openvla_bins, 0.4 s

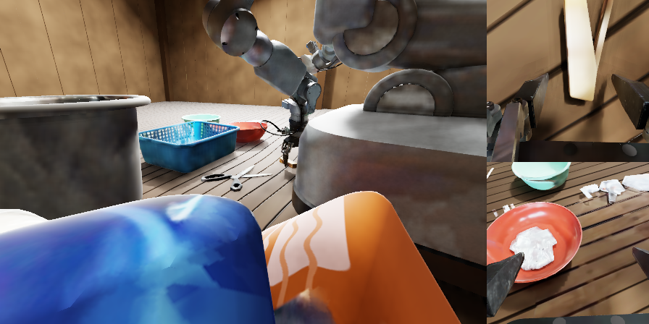R 214 -382 1150, -56 34 75, 73 -23 65, 101. L 199 4 894, -1 86 52, 91 -20 36, 62. Camera 330, 0 -94 -35

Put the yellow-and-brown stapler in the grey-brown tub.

128 128 128 128 128 128 255 129 128 128 126 128 127 53
